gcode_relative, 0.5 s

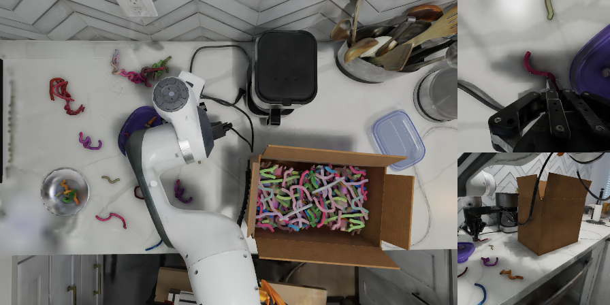R 657 273 17, 1 0 -100, -49 87 0, 5. Camera 542 154 967, 3 -2 -100, 15 -99 3

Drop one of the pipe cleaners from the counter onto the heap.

G91 G1 X-7.0 Y-10.8 Z91.0 A0.0 B0.0 C0.0 S0.0
